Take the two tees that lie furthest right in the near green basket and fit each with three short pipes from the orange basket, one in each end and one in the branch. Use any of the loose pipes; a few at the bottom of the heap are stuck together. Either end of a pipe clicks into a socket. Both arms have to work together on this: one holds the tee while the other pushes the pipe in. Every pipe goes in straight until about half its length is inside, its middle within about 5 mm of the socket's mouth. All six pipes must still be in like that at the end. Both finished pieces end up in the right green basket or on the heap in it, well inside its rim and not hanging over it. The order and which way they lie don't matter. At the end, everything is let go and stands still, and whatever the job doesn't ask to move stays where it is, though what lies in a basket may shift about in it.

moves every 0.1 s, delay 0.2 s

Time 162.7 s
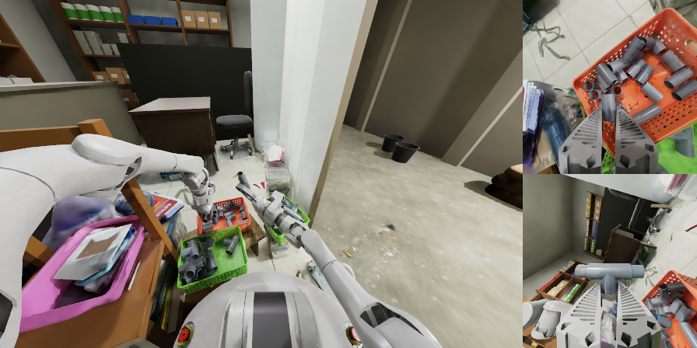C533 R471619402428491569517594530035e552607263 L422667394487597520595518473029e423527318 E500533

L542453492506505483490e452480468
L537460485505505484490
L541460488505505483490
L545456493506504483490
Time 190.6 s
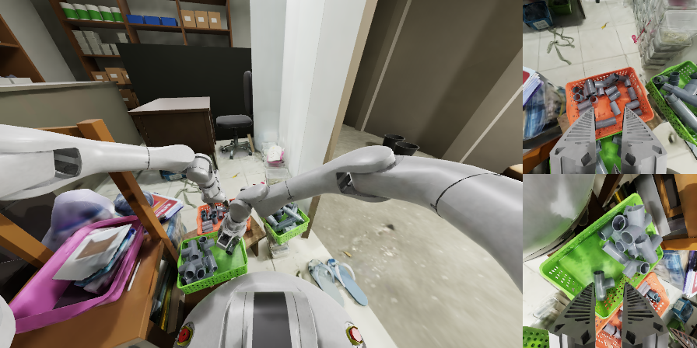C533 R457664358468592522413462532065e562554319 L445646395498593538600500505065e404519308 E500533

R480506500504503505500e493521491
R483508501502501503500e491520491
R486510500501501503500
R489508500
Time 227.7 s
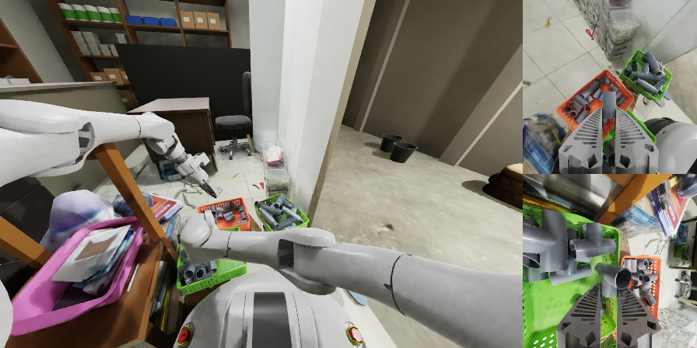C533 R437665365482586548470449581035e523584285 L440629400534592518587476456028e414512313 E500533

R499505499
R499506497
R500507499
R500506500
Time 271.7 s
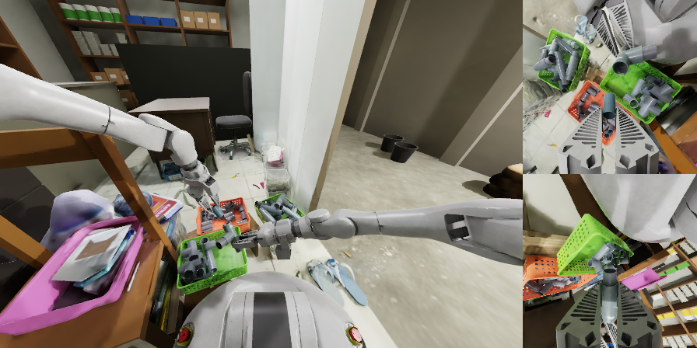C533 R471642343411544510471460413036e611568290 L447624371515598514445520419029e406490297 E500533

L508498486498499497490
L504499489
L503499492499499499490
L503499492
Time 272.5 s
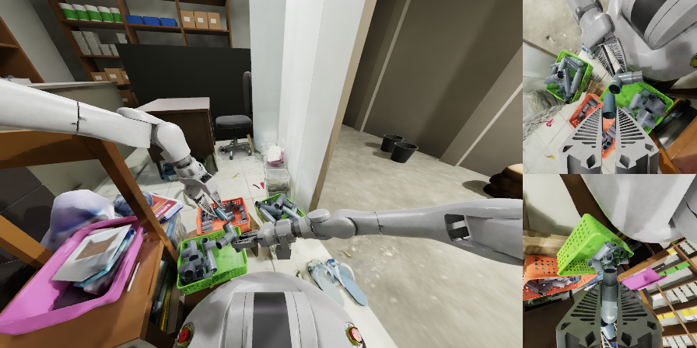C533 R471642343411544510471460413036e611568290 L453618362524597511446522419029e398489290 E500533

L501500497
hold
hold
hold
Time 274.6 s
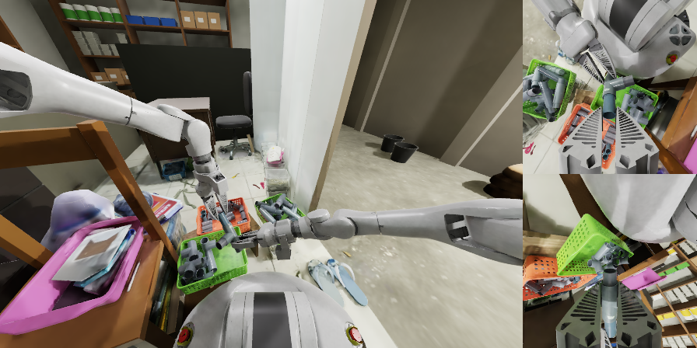C533 R471642343411544510471460413036e611568290 L457621358510599493430502429029e413489303 E500533

L506507495
L506508495
L507508495e509498503
L506507496e509497503
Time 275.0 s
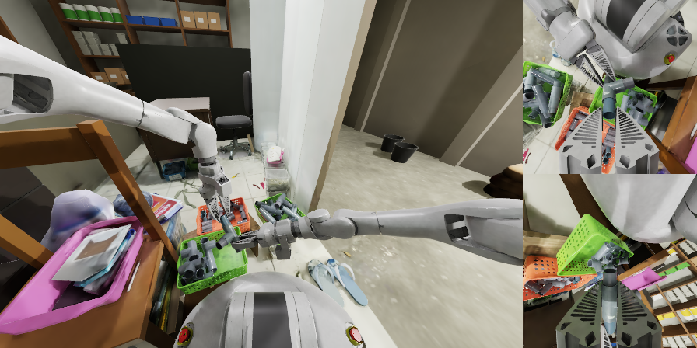C533 R471642343411544510471460413036e611568290 L459624356508599490428499430029e417490305 E500533

L505504497
L505505496
L505505496
L506506496
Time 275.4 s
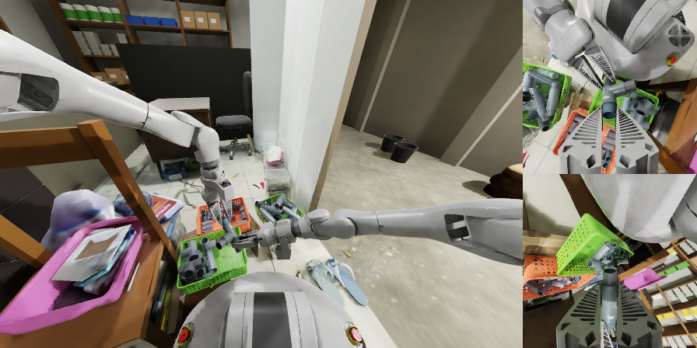C533 R471642343411544510471460413036e611568290 L460626355508599490428499430029e419490306 E500533

L506505496
R499498500 L505503496
R498497500 L504502496
R498497500 L504502496
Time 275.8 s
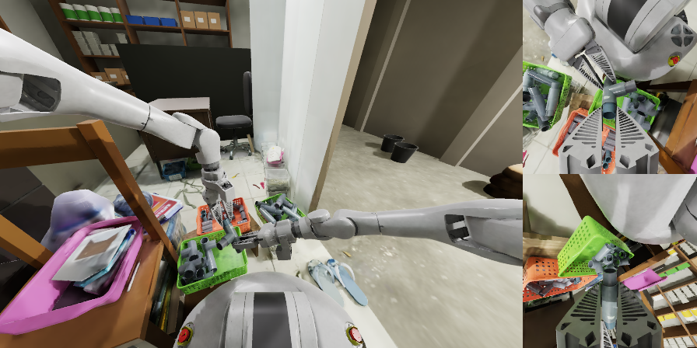C533 R471643343411544510470460413036e611568290 L461627355508599491429499430029e419490306 E500533

R498497501 L504502496
R498497501 L504502497
R498497501 L504502497
R498497501 L503502496
R498497501 L503502496
R499498500 L502501498500501500538
R500500500500500500490 L500500500500500500538
L498491501500500500533
L497483504500500500508
L495474508501499500500
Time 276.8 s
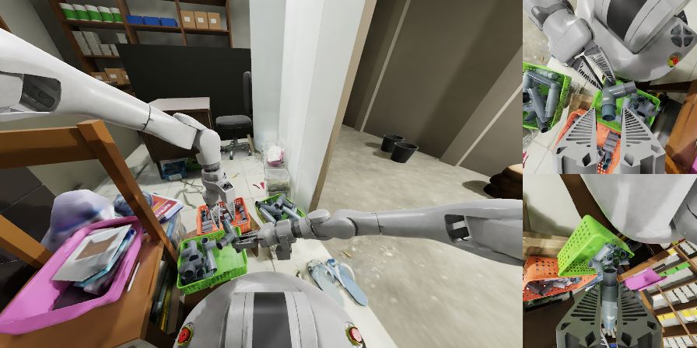C533 R471643343411544511470460413036e611568290 L461627354507599491429499430061e419489306 E500533

L494470511503499500500
R509497511500500496490 L491479520505498500500
R519493522500501492490 L488491526506497500500
R518490524500501492490 L488498523505497500500
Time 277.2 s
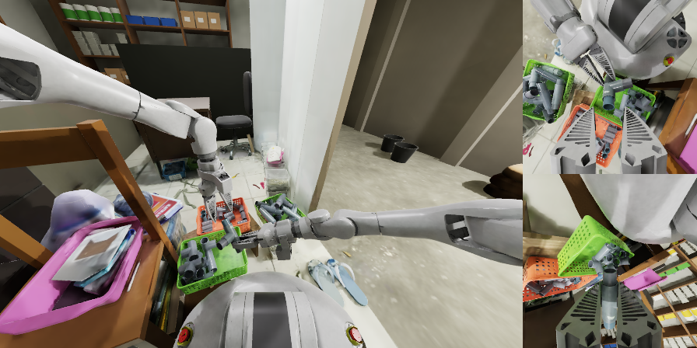C533 R472643344411545510470461413036e611567290 L458618358507600493430500428065e418486303 E500533

R518489524500501491490 L488506522506497500500
R521490526500502489490 L487513524507496501500
R522488528501502488490 L487516523506496501500
R522487528501501487490 L487519523507495501500
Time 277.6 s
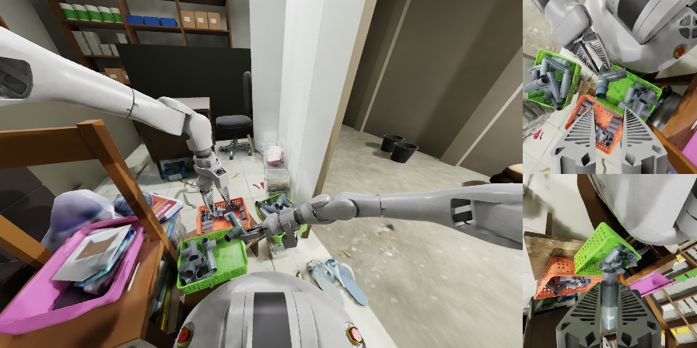C533 R480641353418556511464464414036e611560294 L454618367508600501434506425065e416486302 E500533

R522487529501501486490 L486521525508494501500
R518489525501502488490e490486516 L488517520506496501500
R517489524500502488490e487486517 L488518520506496501500
R521492523499502486490 L486521524508495501500
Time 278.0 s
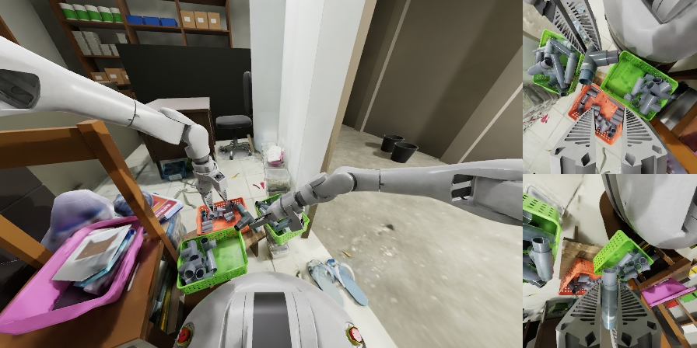C533 R489637364430570514456473415036e609552301 L450625376506599511439513422065e415489304 E500533

R517491522500501488490 L487518520507495501500
R516489523501501489490 L488518518506496501500
R520490525500502487490 L487520522507496502500
R517490523500501488490 L488518519506496502500
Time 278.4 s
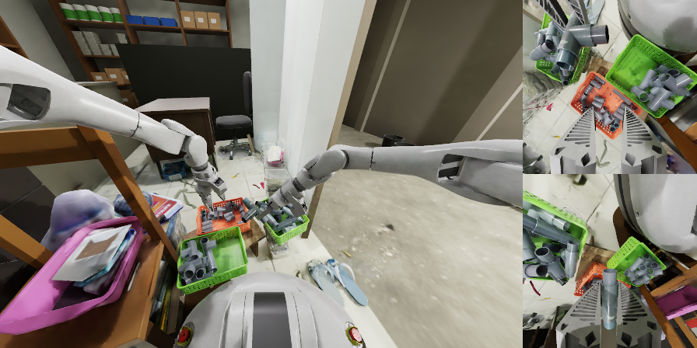C533 R497635372444581515449481416036e603546308 L445631384505598521444520419065e415493306 E500533

R516490523500501489490 L489517519505496501500
R518493523500501488490 L489517521505497501500e498518507
R518494523500501489490 L489516520505497501500e498518507
R511495516500500493490 L492513512504498501500
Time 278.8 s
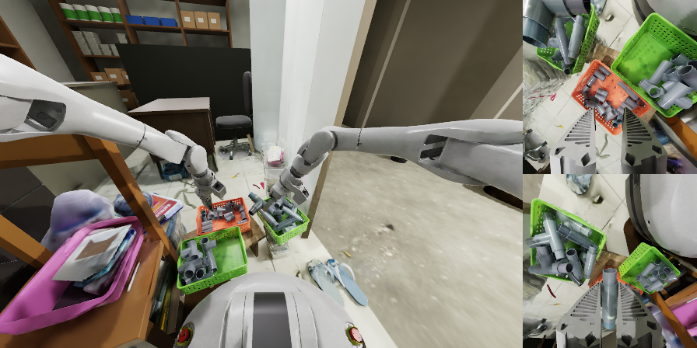C533 R504632380456589516445488417036e596540314 L442637391502596528449525418065e415497308 E500533

R508504510500501494490 L493510511503498501500
R507511507500501494490 L494509512
R505512505500500495490 L495509512502499500500
R504511504500500496490 L498507509
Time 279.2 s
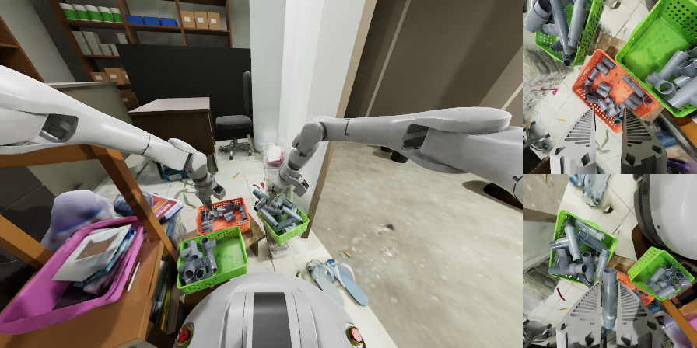C533 R509631388468593517443495418036e587536318 L438642397500594534452529417065e415502310 E500533

R504510502500500497490 L499506507502500500500
R504509501500500497490 L500504507
R504509501 L500504506
R503508502499500497490 L499503507
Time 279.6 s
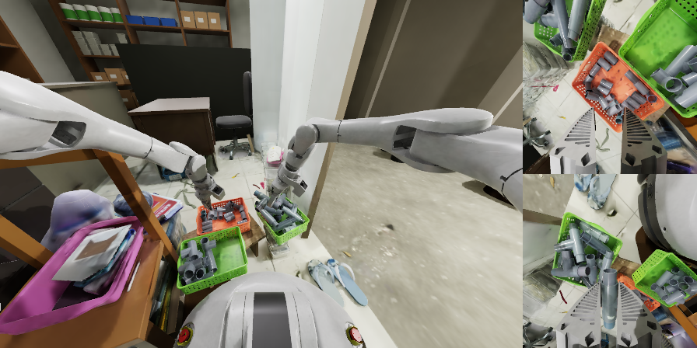C533 R511634390473595517442498418036e584536319 L436645400500594535453531417065e416505312 E500533

R503508502e492496503 L500503506502500500500
R502507501500500498490e494496502 L501503506
R498501502 L500502504
R498500501 L500501503
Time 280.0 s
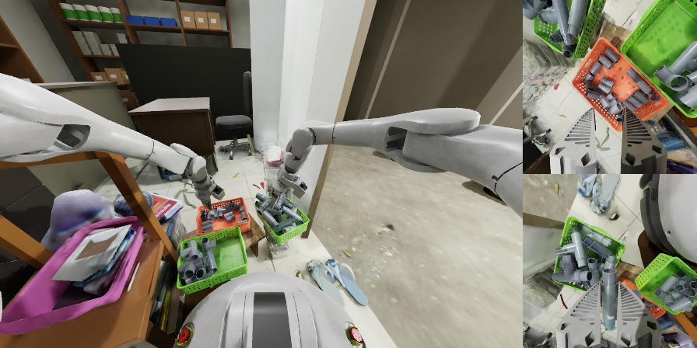C533 R513638390477596517442500418036e581536320 L435646402499593537454532417065e416506312 E500533

L502500502
L502500502
L502500502
L502500501
hold
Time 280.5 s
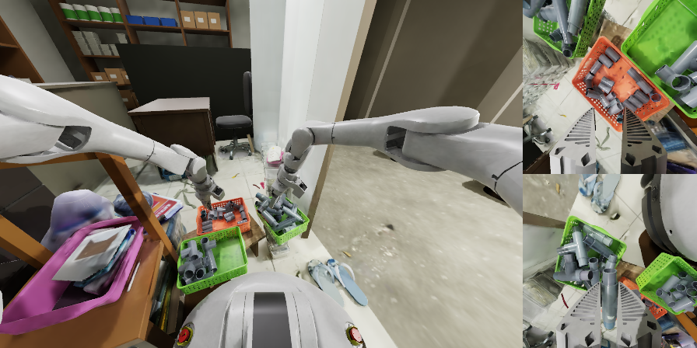C533 R513638391477596518442501419036e581536320 L435647402499593537454533417065e416507313 E500533

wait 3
R503501500499507504490
R506503500498513508490
R510506500498516510490
R510507499497517511490
R510506499497517511490
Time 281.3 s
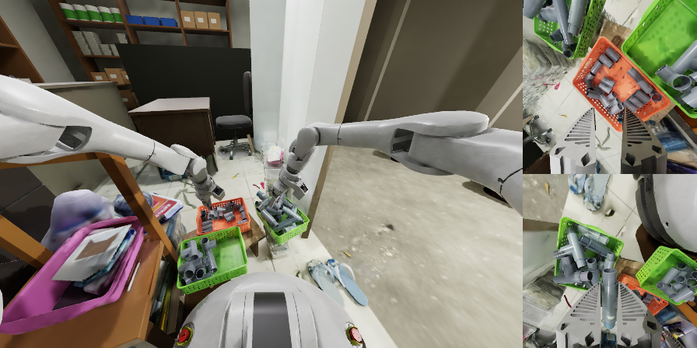C533 R513638391473595519435497424036e584538319 L435647403499593538454533418065e416507313 E500533

R510506499497517510490
R509506499498517510490
R508506499498517510490
R508505499497517510490
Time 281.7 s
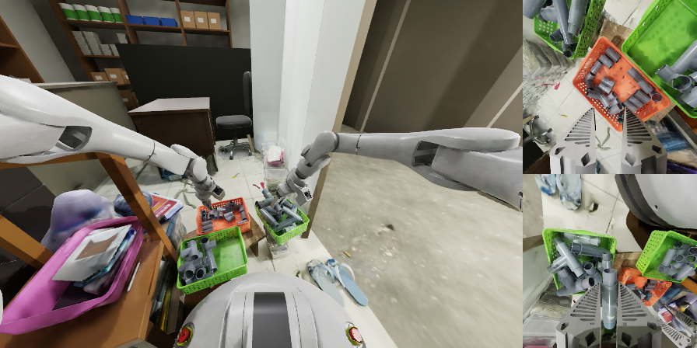C533 R515639391463590524419482443036e595544313 L435647403499593538454533418065e416507313 E500533

R508505499497516511490
R508505499498516511490
R509505499498517510490
R508505499498517510490
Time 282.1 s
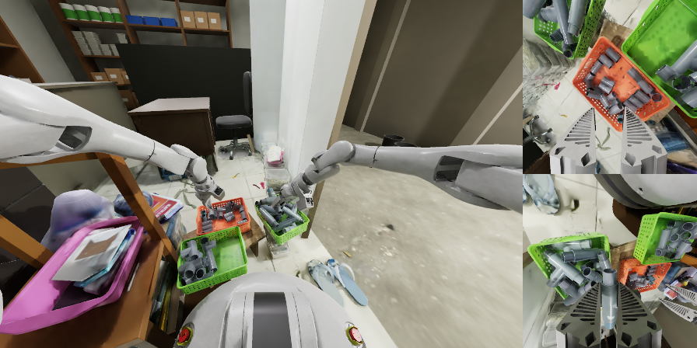C533 R517640391456585530413468464036e604549306 L435647403499593538454533418065e416507313 E500533

R507505499498517510490
R507505498497517511490
R507504499497517511490
R508505499498517510490
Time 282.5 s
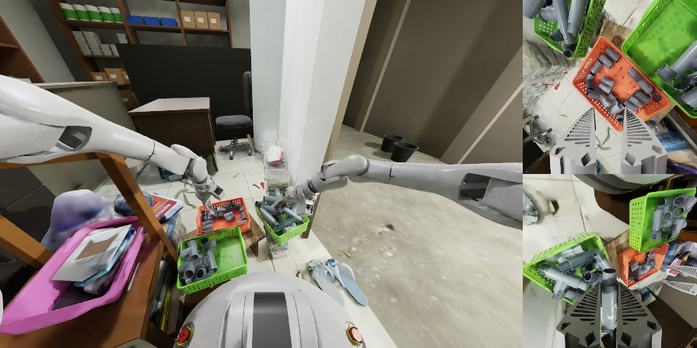C533 R519641391452579539412454486036e612554297 L435647403499593538454533418065e416507313 E500533

R508505499498517510490e511516476
R508505498497517510490e509516477
R508510495496516510490
R507509495497516510490
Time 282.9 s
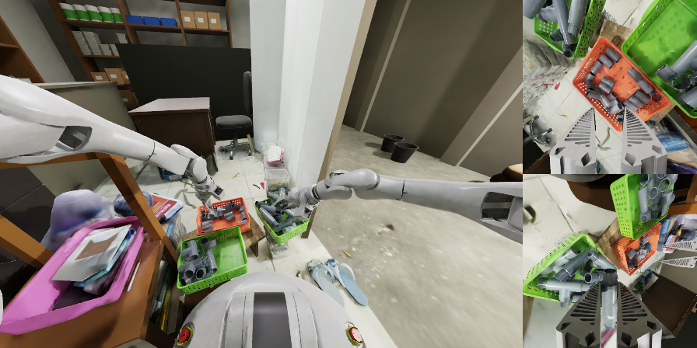C533 R521640393451572549420441507036e617559289 L435647403499593538454533418065e416507313 E500533

R507505498498517511490
R506504498498517511490
R506505499498517510490
R506505499498516510490
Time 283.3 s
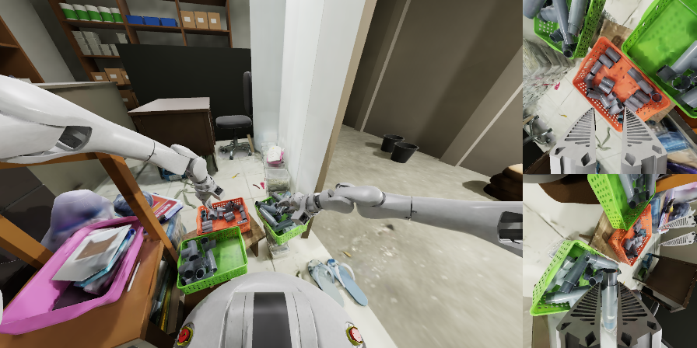C533 R523642392453567557433431527036e619563281 L435647403499593538454533418065e416507313 E500533

R506505498498516511490
R507505498498516511490
R506505498497516510490
R506506498497517510490
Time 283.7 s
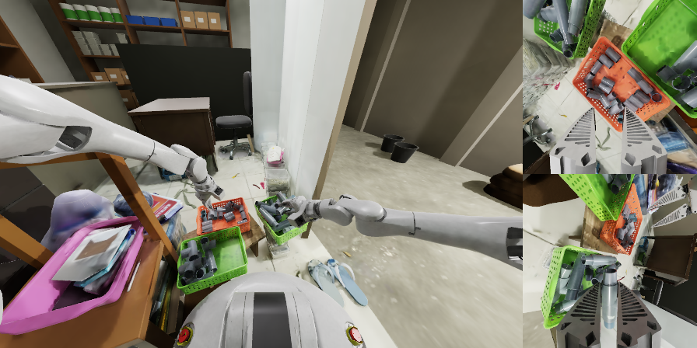C533 R525643392457562566452423542036e620567277 L435647403499593538454533418065e416507313 E500533

R504506498498516511490e494519491
R502508497499511508490e494517492
R500513494498506504490
R499509496499504503490
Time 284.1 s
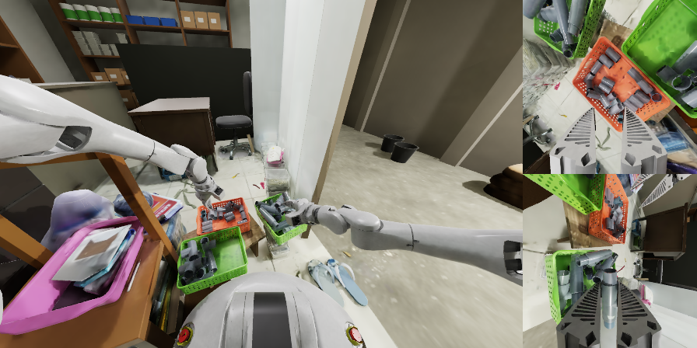C533 R528644393464559572473419552036e619571274 L435647403499593538454533418065e416507313 E500533

R500504500500504503490
R501506500499504503490
R501505500500504503490
R501503501500503502490
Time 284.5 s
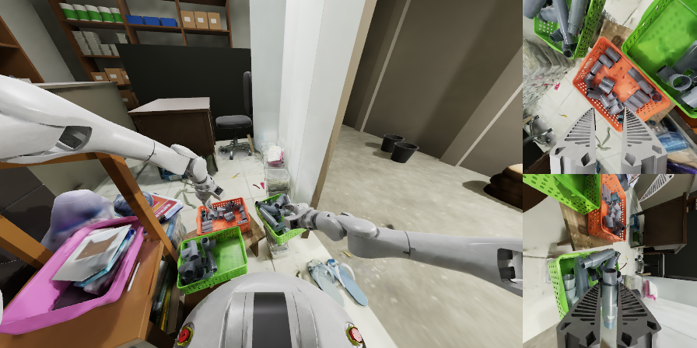C533 R529648391467559574481419555036e617574273 L435647403499593538454533418065e416507313 E500533

R501502500
hold
hold
hold
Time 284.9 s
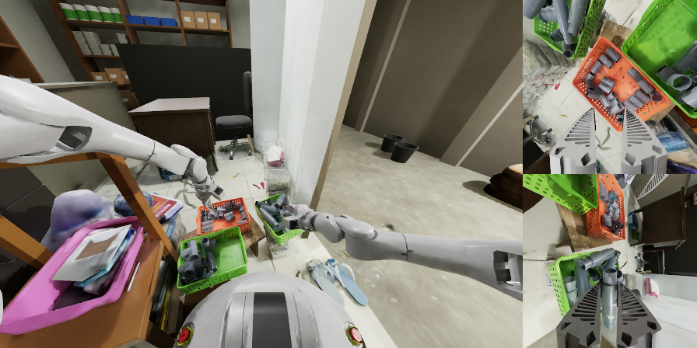C533 R529649391468558575485419557036e616576272 L435647403499593538454533418065e416507313 E500533

R501502501
R500505501
R499506500
R498506499
R498507499
R498507499
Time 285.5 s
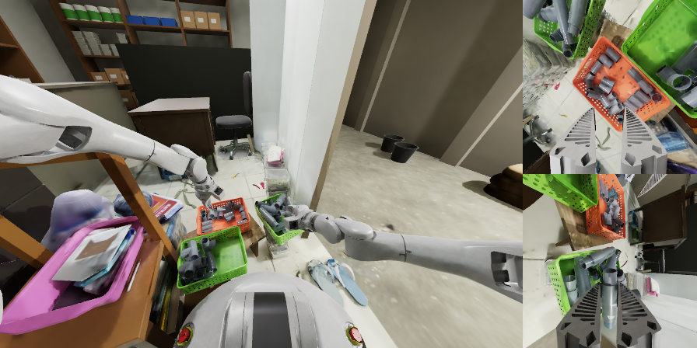C533 R529651392468558575486419557036e616577272 L435647403499593538454533418065e416507313 E500533

R498507498
R498507498
R498507498
R498507499
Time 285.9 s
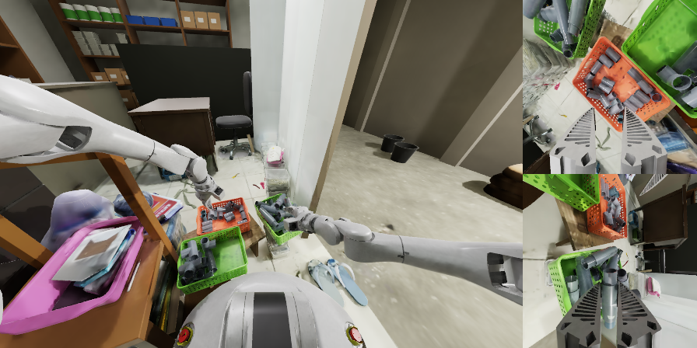C533 R529653392468558575486419557036e615577272 L435647403499593538454533418065e416507313 E500533

R498507499
R498507499
R497507498
R497507498
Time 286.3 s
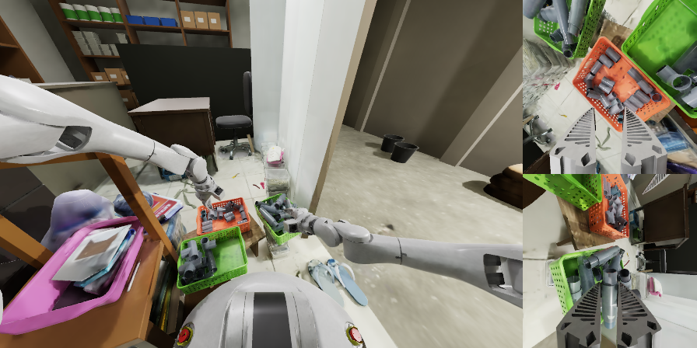C533 R530655392468558575486419557036e615578272 L435647403499593538454533418065e416507313 E500533

R497506499
R498505499
R498503499
R500500500
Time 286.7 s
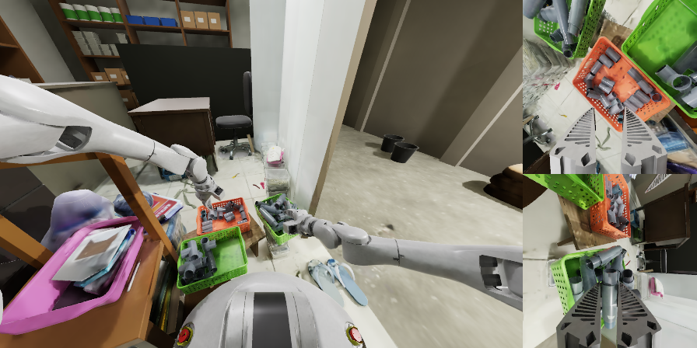C533 R529658392468558575486419557036e614579272 L435647403499593538454533418065e416507313 E500533

hold
R500499500
hold
hold
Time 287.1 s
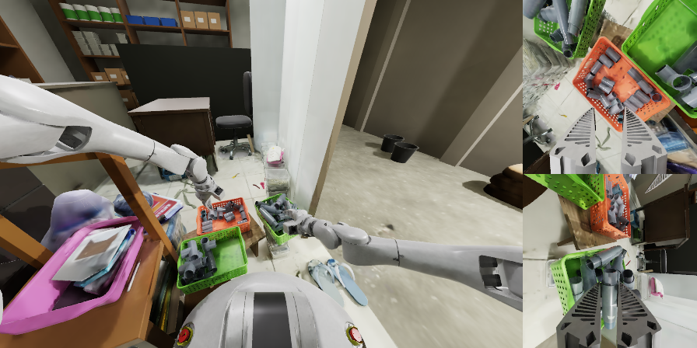C533 R529658392468558575486419557036e614579272 L435647403499593538454533418065e416507313 E500533

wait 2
R499499500500500500530
R500500500500501500530
R500500500500501500527
R499500500500500500505
hold
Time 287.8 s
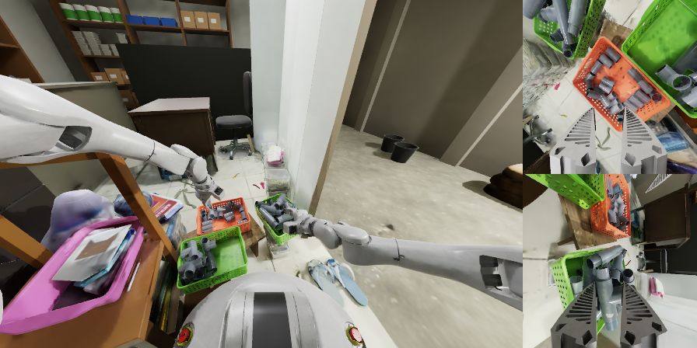C533 R530658392468558575486419557059e614579272 L435647403499593538454533418065e416507313 E500533

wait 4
R503490493
R506480486
R511469480
R513463477
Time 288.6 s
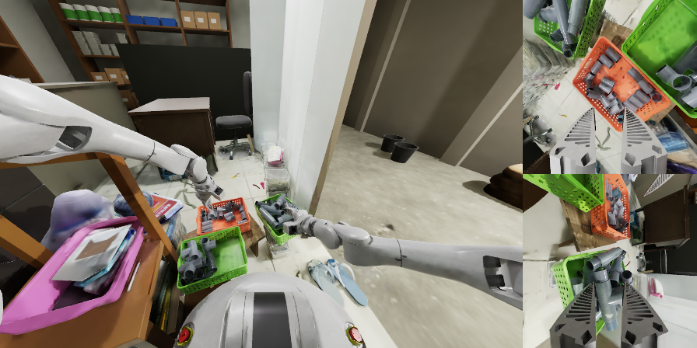C533 R529655390468558575486419557063e616578271 L435647403499593538454533418065e416507313 E500533

R500458483
R487456491
R488470498
R496487502e498503500
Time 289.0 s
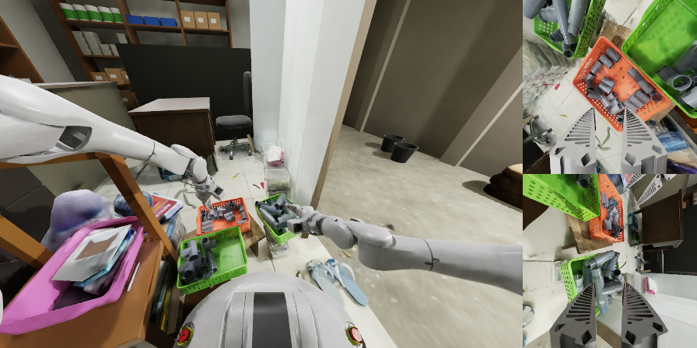C533 R531643382468559574486419557063e621572267 L435647403499593538454533418065e416507313 E500533

R501498502e499504497
R500504497
R500503498
hold
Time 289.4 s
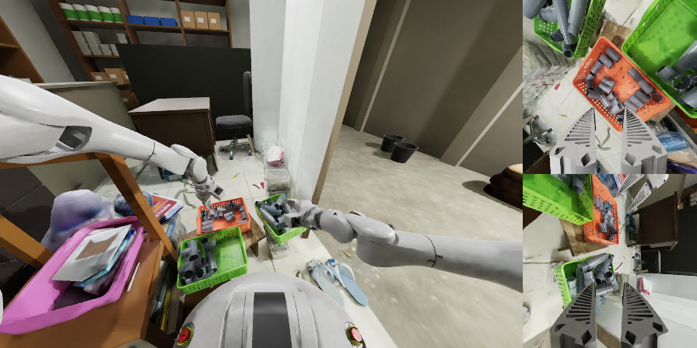C533 R528635382468558575486419557063e621572268 L435647403499593538454533418065e416507313 E500533

hold
hold
hold
hold
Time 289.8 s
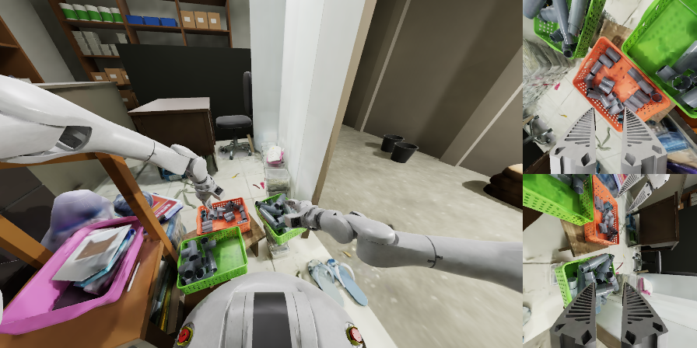C533 R528635382468558575486419557063e621572268 L435647403499593538454533418065e416507313 E500533

hold
hold
hold
hold
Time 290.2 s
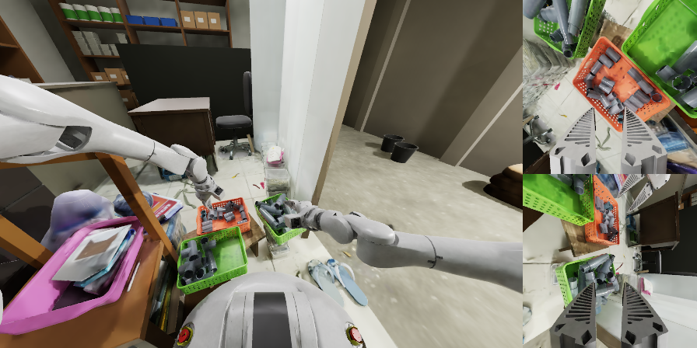C533 R528635382468558575486419557063e621572268 L435647403499593538454533418065e416507313 E500533

hold
hold
hold
hold
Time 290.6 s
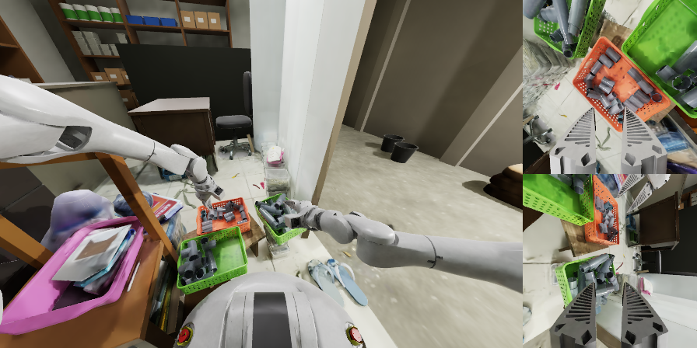C533 R528635382468558575486419557063e621572268 L435647403499593538454533418065e416507313 E500533

done
